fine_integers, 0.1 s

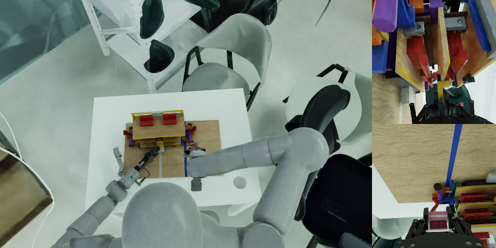R 393 -93 128, 49 0 -87, 1 100 0, 29. L 428 73 71, 70 -71 3, -4 0 100, 8. Camera 18 -35 1278, 40 -2 -92, -7 -100 -1
39269,-9316,12807,152,26292,-12,2934,42818,7345,7117,14711,5747,6398,752

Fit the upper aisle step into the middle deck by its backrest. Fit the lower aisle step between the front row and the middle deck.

39277,-9322,12805,159,26306,-2,0,42819,7294,6494,14733,5806,6317,0
